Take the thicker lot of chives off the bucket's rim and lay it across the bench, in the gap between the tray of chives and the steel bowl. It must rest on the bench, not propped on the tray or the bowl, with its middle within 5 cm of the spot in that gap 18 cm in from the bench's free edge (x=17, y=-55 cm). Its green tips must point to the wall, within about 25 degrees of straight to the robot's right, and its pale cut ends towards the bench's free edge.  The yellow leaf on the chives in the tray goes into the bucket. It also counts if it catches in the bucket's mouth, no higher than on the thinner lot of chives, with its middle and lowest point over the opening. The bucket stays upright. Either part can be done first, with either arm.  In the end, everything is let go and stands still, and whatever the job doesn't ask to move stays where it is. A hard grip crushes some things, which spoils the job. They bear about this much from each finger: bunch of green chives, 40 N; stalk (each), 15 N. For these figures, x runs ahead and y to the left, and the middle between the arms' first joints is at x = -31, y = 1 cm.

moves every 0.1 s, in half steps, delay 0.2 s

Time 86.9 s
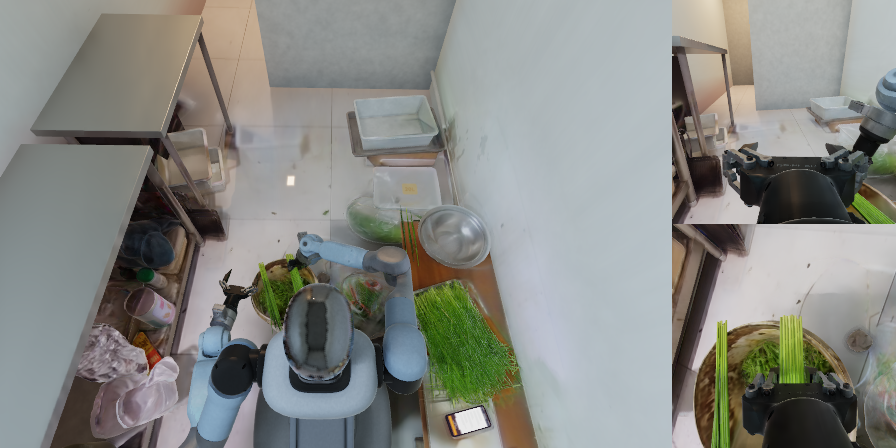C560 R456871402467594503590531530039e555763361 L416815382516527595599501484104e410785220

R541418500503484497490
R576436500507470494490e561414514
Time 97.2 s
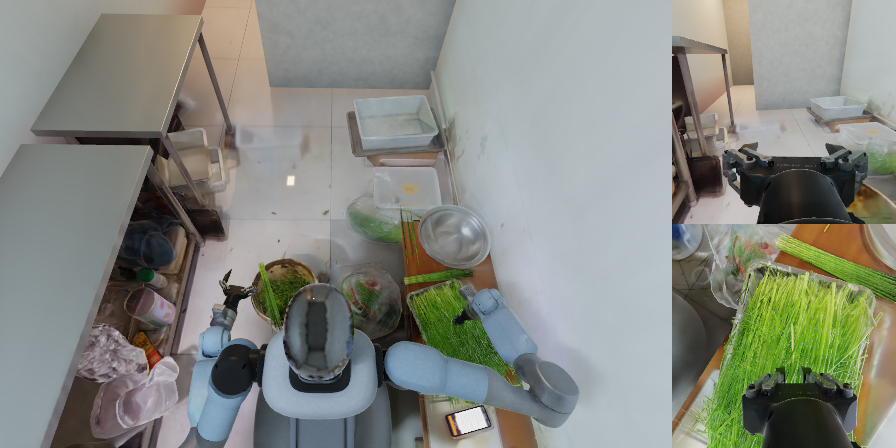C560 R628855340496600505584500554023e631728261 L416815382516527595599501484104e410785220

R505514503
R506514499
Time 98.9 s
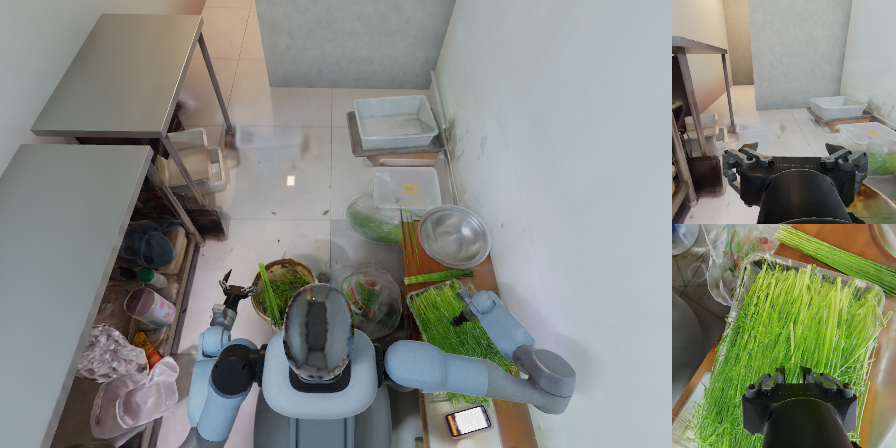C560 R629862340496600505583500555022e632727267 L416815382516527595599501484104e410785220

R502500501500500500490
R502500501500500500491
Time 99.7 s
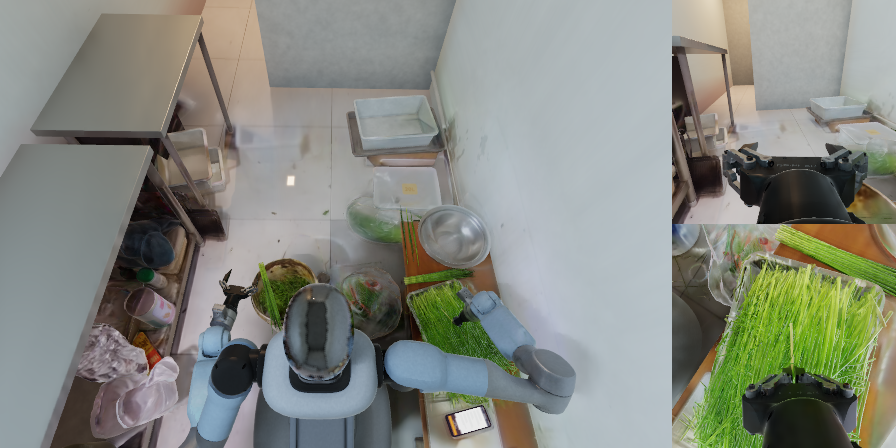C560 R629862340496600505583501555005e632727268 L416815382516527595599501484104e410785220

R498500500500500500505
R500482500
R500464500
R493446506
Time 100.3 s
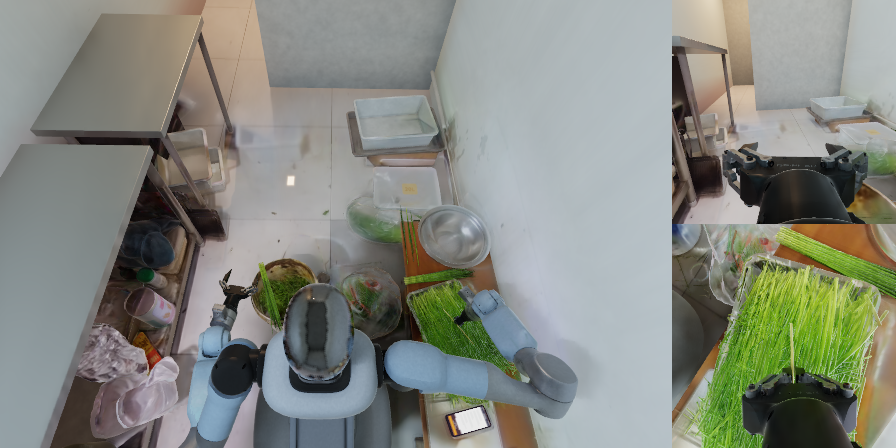C560 R629857340496600504583501555005e631726264 L416815382516527595599501484104e410785220

R476456512e499462502
R486478503
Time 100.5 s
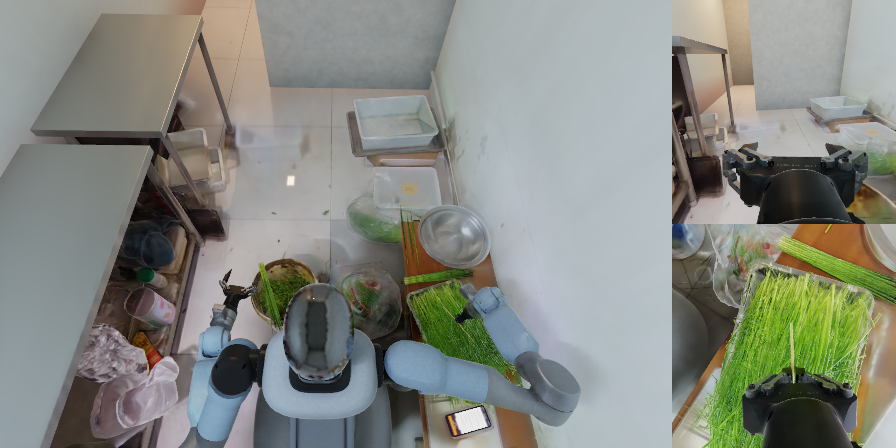C560 R627849341496600505584501555005e631724261 L416815382516527595599501484104e410785220

R497496497
hold
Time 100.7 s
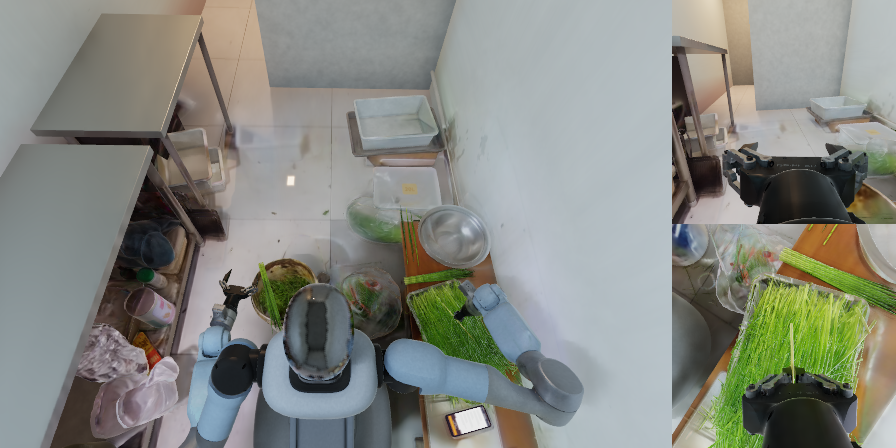C560 R626847342496600506583501555005e631722261 L416815382516527595599501484104e410785220

hold
hold
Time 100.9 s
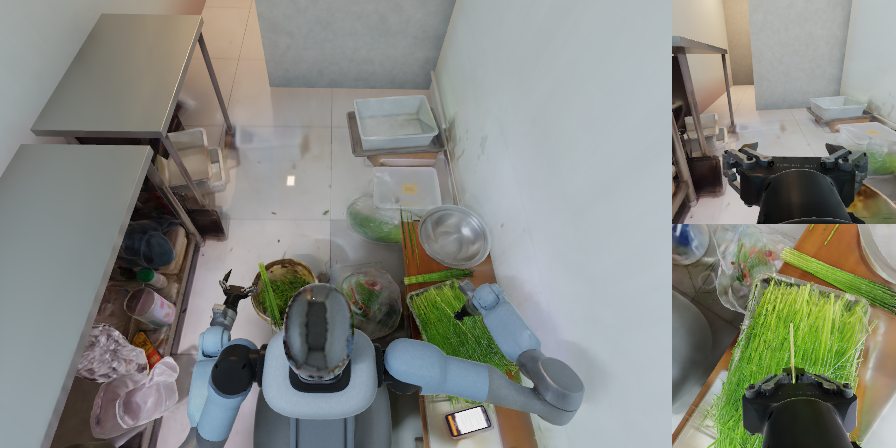C560 R626847341496600505583501555005e631721262 L416815382516527595599501484104e410785220

R477498508500504502500
R456496515501506504500
R425496521499506504500
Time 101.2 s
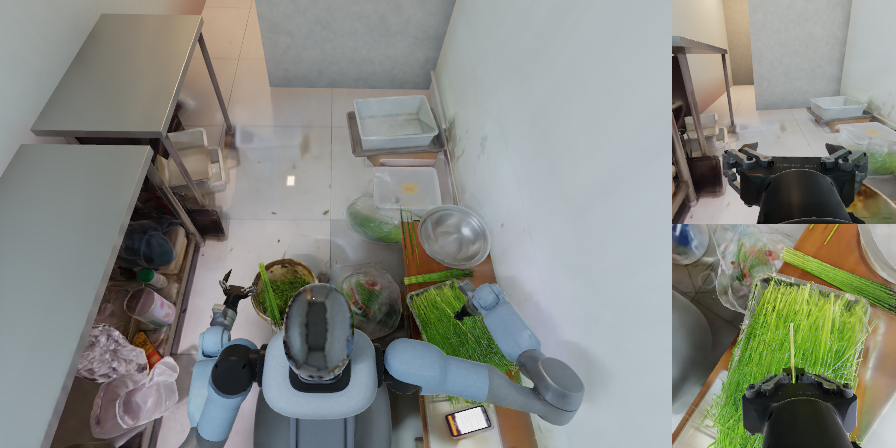C560 R625847342495600506585501553005e631720263 L416815382516527595599501484104e410785220

R405496526500508506500
R374496533500510508500e500456589
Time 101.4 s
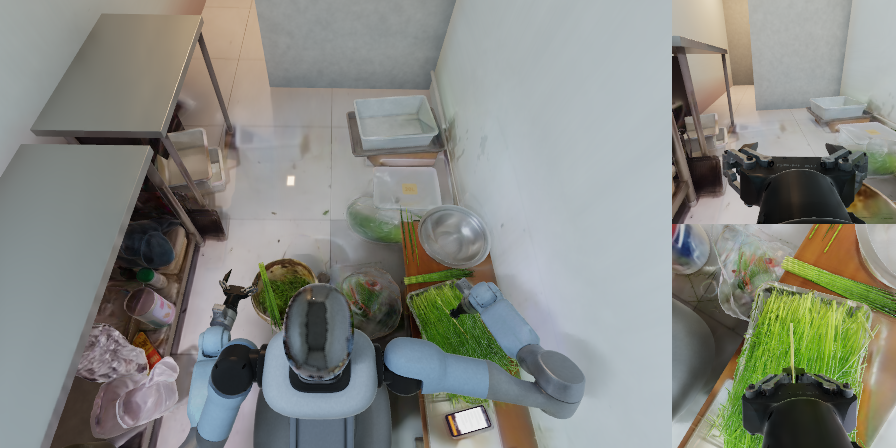C560 R620846344494600507586501552005e631717266 L416815382516527595599501484104e410785220

R353496537499512511500e495462602
R341494540499514511500e494474607
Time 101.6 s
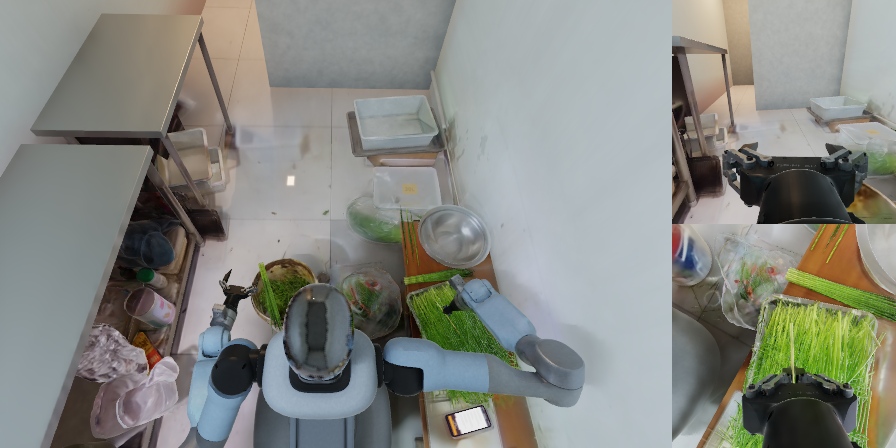C560 R609845349492599508588503547005e631711275 L416815382516527595599501484104e410785220

R331494542499514511500e493496605
R324498540499514513500e497528594
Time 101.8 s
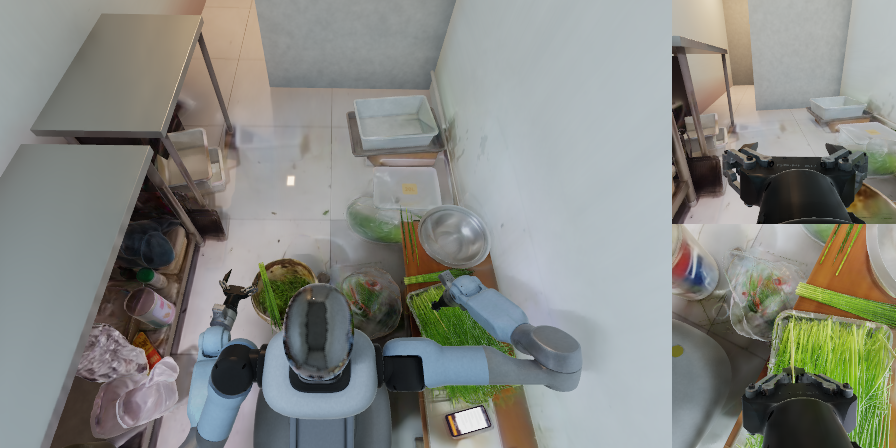C560 R598844353490599509591505542005e630709283 L416815382516527595599501484104e410785220

R330498536499512513500e486514609
R339500534499512513500e464482635
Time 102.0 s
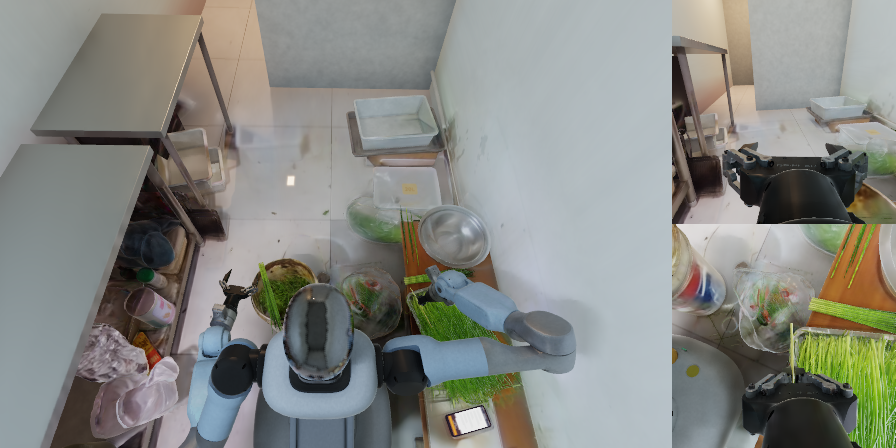C560 R582843358487599510593509537005e630709293 L416815382516527595599501484104e410785220

R354500533501510512500
R367504527500512510500
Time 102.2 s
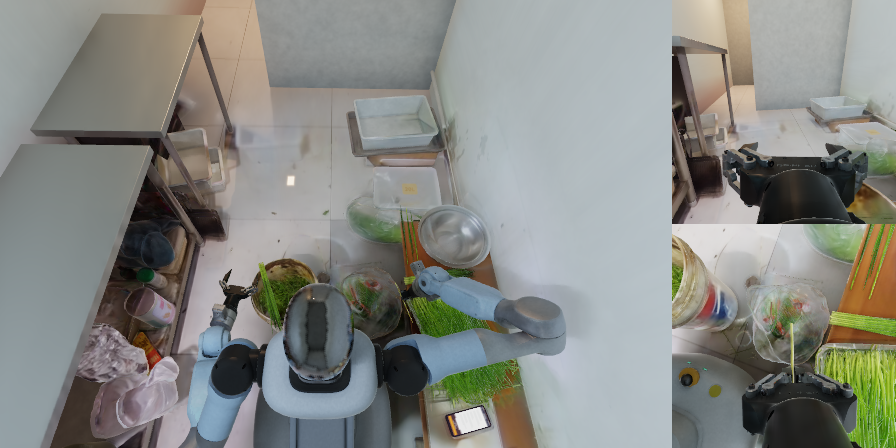C560 R565842363482598511594513531005e627709305 L416815382516527595599501484104e410785220

R365504530500512510500e439498618
R363506528501510512500e435508611
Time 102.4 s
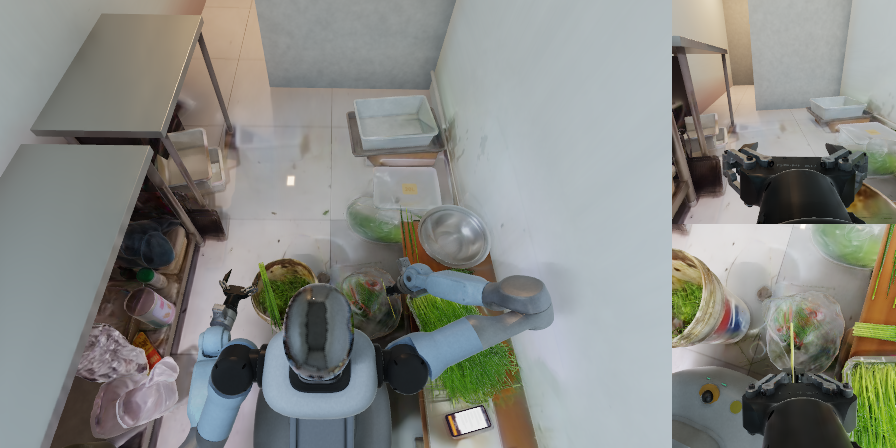C560 R551843366479597513595517525005e621707318 L416815382516527595599501484104e410785220

R365506530501510512500
R367508529501512512500
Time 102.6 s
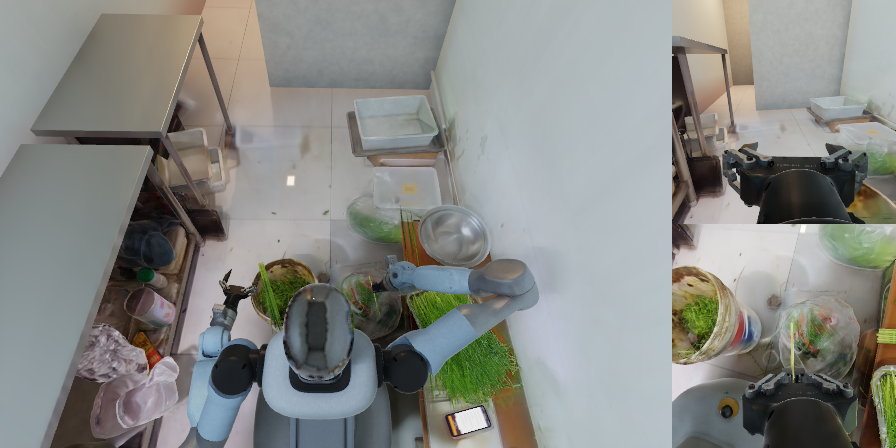C560 R541843368476596514595520522005e616707327 L416815382516527595599501484104e410785220

R363510530503514512500
R364514526503514512500
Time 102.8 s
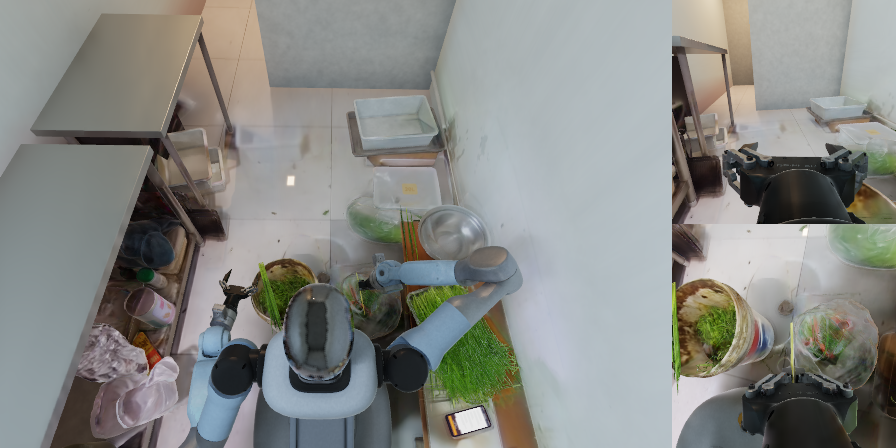C560 R523844373472595516595526516005e607710339 L416815382516527595599501484104e410785220

R364516524501512514500e437570563
R364518524502512516500e443584551
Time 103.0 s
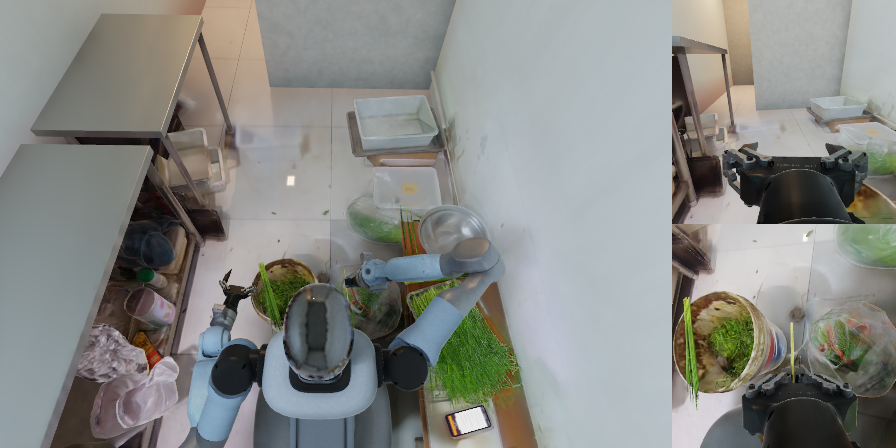C560 R509845375469593519595529511005e600715347 L416815382516527595599501484104e410785220

R362520524502514516500
R363520520502514516500
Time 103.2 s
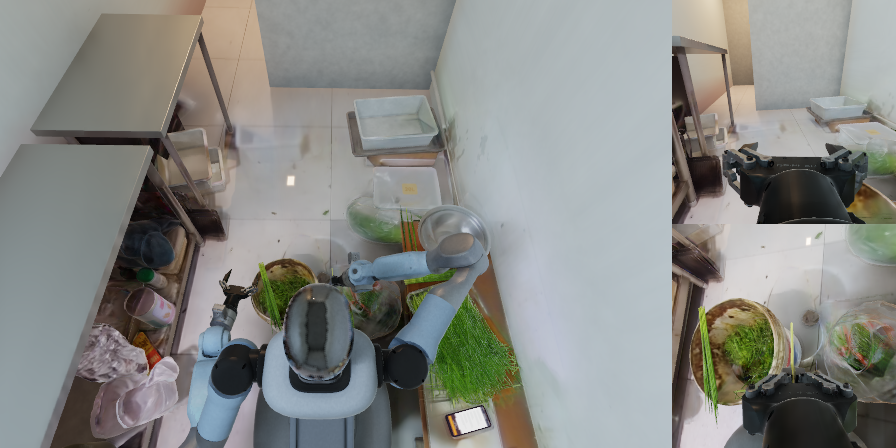C560 R499846377466592521594533508005e595721352 L416815382516527595599501484104e410785220

R365520521502514516500e428594533
R377538520501514514500e431604521
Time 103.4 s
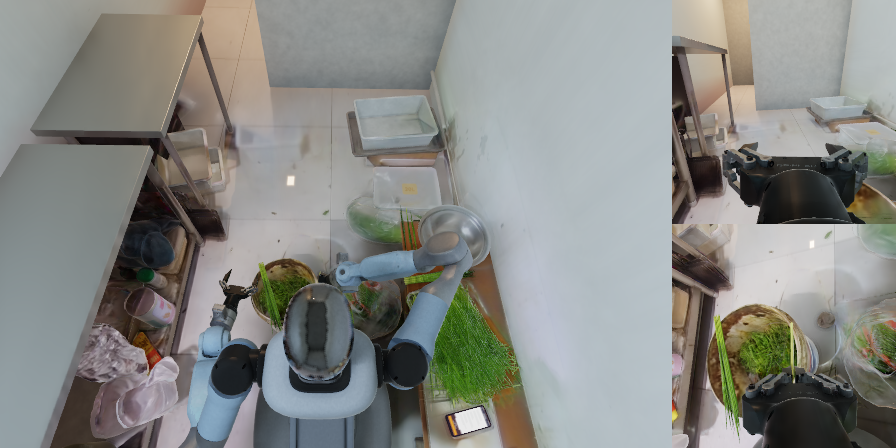C560 R484848379462589523592538503005e588729357 L416815382516527595599501484104e410785220

R388554522501514512500
R418574518500508508500
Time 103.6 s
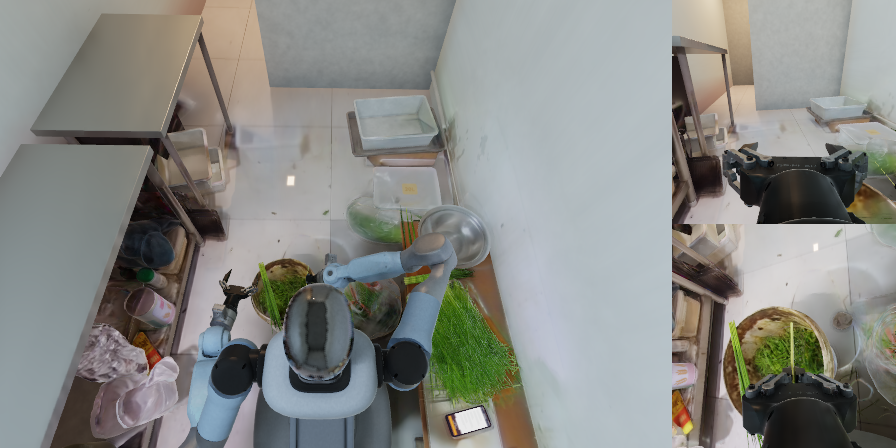C560 R468852382457586527589545498005e578740361 L416815382516527595599501484104e410785220

R443586518500506506500
R473596517
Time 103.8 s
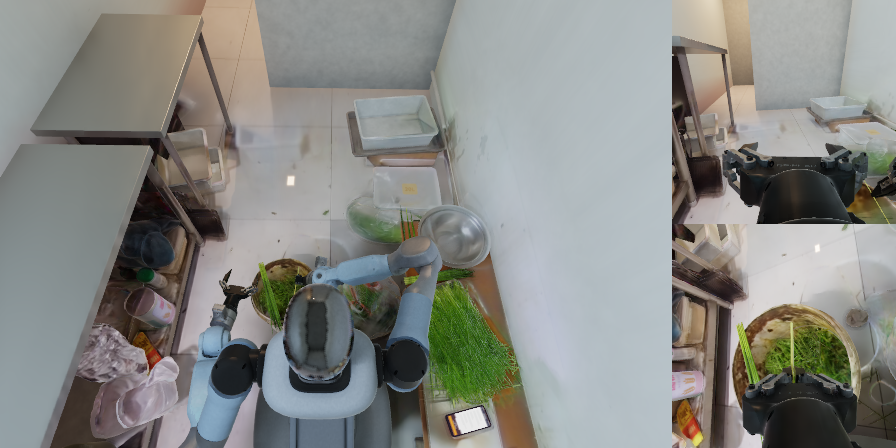C560 R458858383455585528588548496005e571749362 L416815382516527595599501484104e410785220

R484596512
R493596512
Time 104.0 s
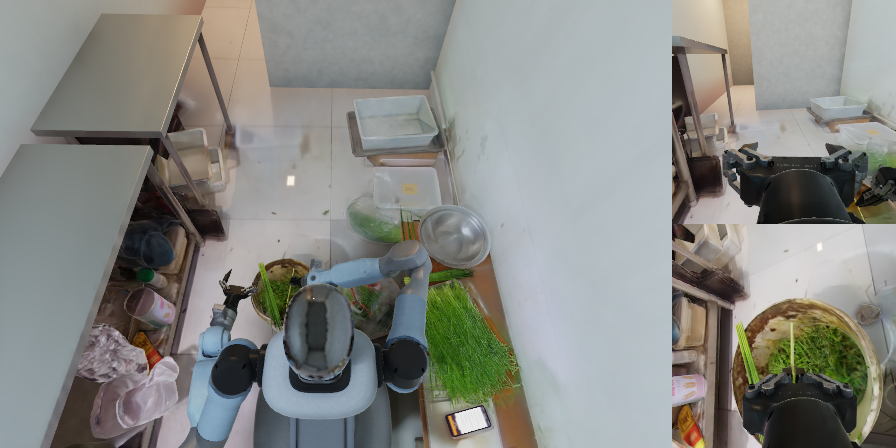C560 R454868385455584528587549494005e565755362 L416815382516527595599501484104e410785220

R492596510
R492594508
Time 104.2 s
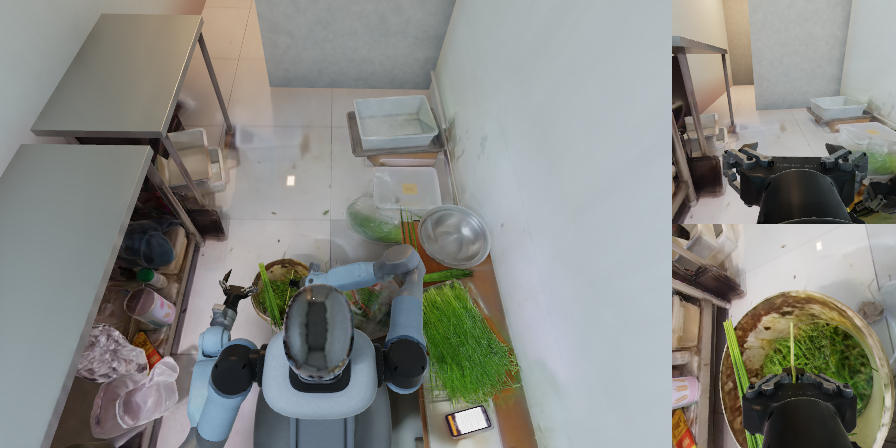C560 R453877386455584528587549494005e561761360 L416815382516527595599501484104e410785220

R492592510
R497576513
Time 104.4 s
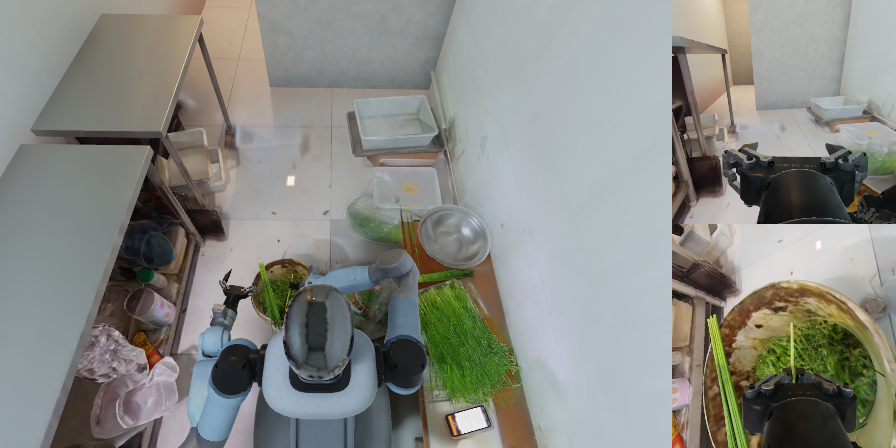C560 R452887386454585528587549493005e555765360 L416815382516527595599501484104e410785220

R504560516
R503530512
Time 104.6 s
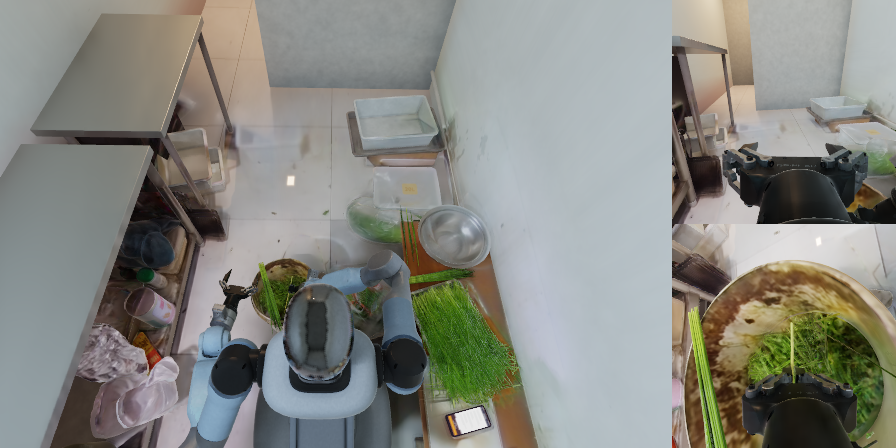C560 R451895386454585528587549493005e548766360 L416815382516527595599501484104e410785220

R502508508
hold
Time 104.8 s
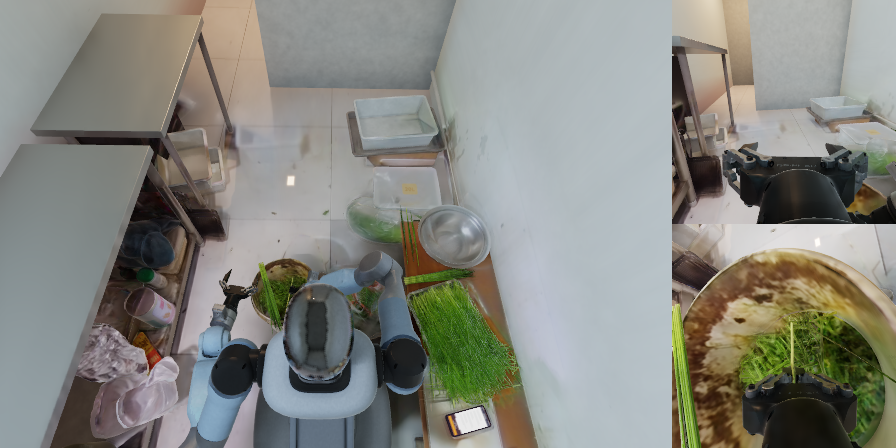C560 R451899387455585528587549493005e545766360 L416815382516527595599501484104e410785220

hold
hold
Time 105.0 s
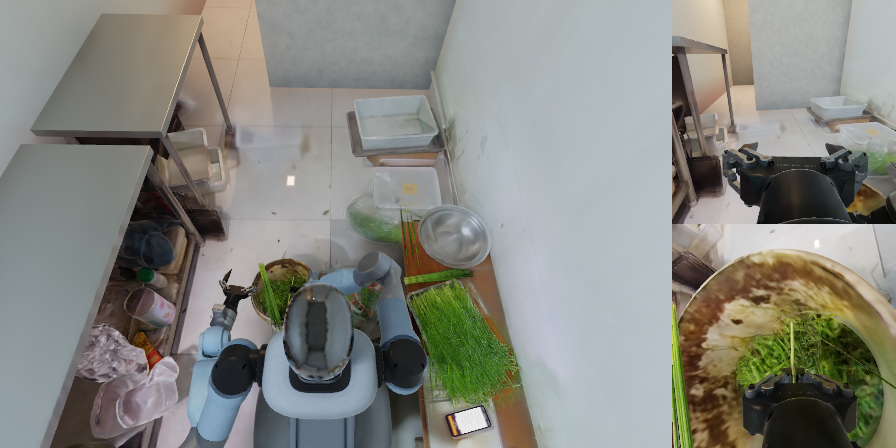C560 R452899387455585529587548493005e544766360 L416815382516527595599501484104e410785220

R498500500500498500525
R498500500500498500525
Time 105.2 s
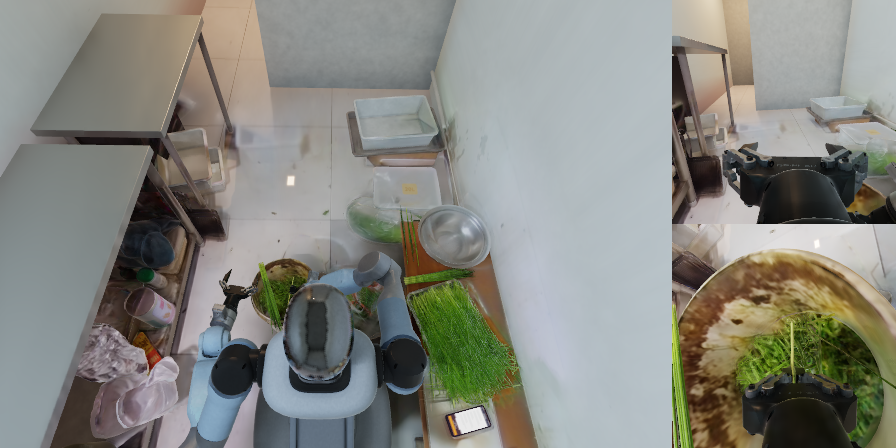C560 R452899387455585529587548493005e544766360 L416815382516527595599501484104e410785220

R499498502500500500518
R500498500500500500505
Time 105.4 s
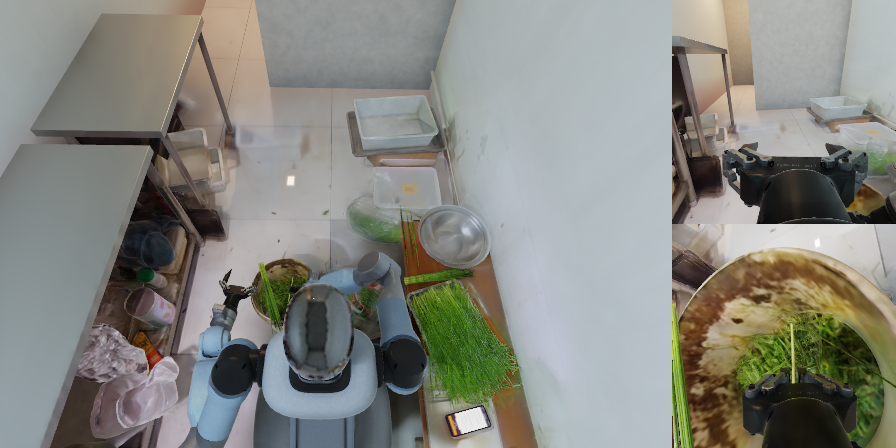C560 R452899387455585528587548494018e544766360 L416815382516527595599501484104e410785220

R501478498
R505456495
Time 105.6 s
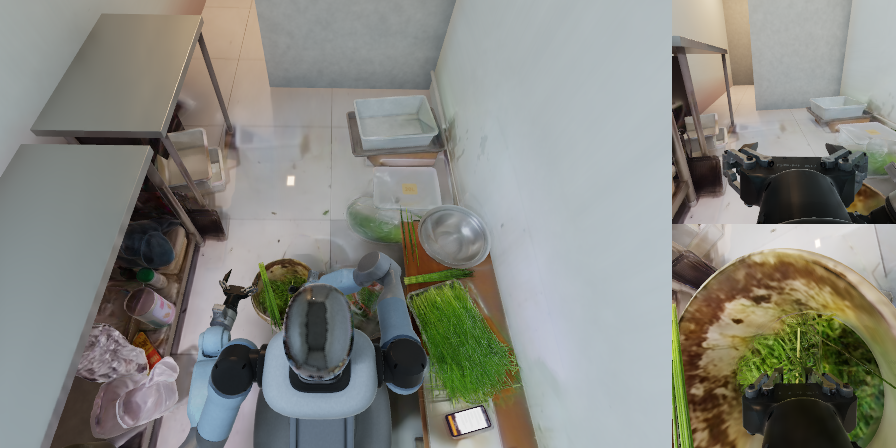C560 R452899388455585528587548494029e544765360 L416815382516527595599501484104e410785220

R509428496e558474510
R510412491e574472506
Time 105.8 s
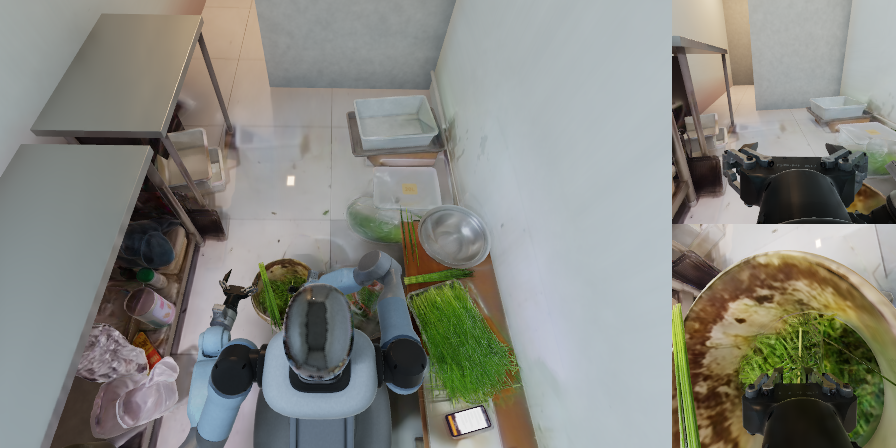C560 R452895387455585528587548494029e546763361 L416815382516527595599501484104e410785220

R505400488499502502506
R500396485499498502506
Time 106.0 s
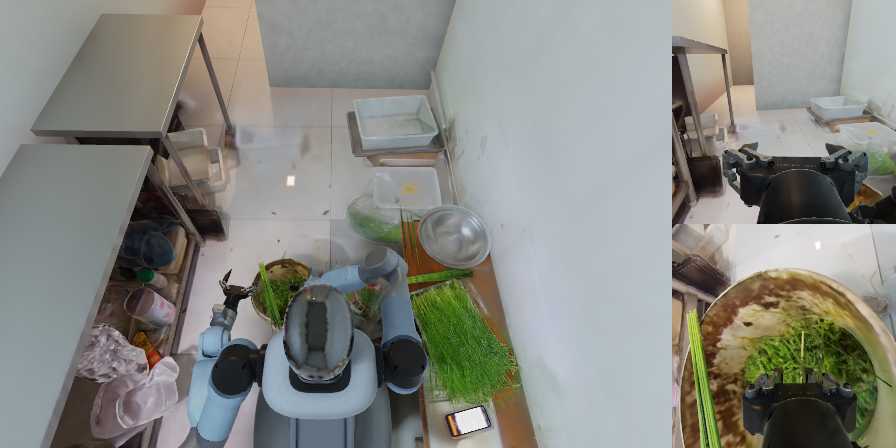C560 R454887387456585529588548494029e552760362 L416815382516527595599501484104e410785220

R507396486499498502507e564464500
R510398489e568476493
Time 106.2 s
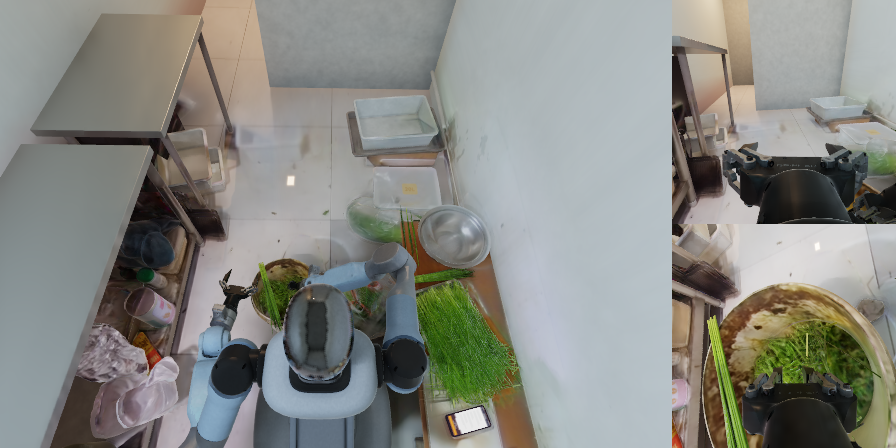C560 R454876386455585528587548494033e558755363 L416815382516527595599501484104e410785220

R518402483499500502515
R524400482500498502514
